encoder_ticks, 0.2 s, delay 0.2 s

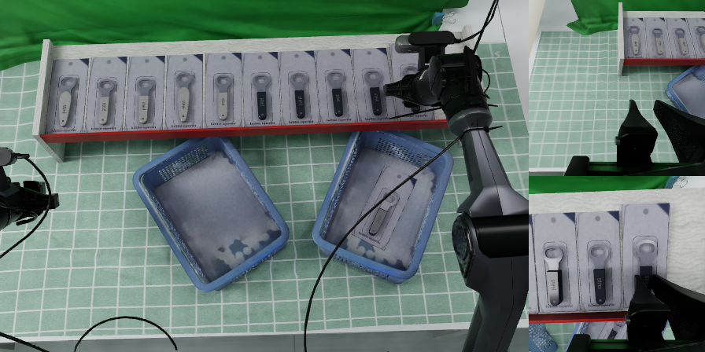R joints 3 125 -111 -2 61 2, 521 -279 128, 34 -2 -94, 1 -100 2, 20. L joints 26 75 -57 -22 46 36, 321 387 198, 55 -1 -83, 0 -100 1, 33. Camera 28 11 1024, 35 -1 -94, -2 -100 0
2081,3465,788,2023,2746,2067,20,2344,2899,1402,1799,2574,2457,33

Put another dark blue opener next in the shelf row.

2080,3461,785,2023,2753,2067,33,2344,2899,1402,1799,2574,2457,34
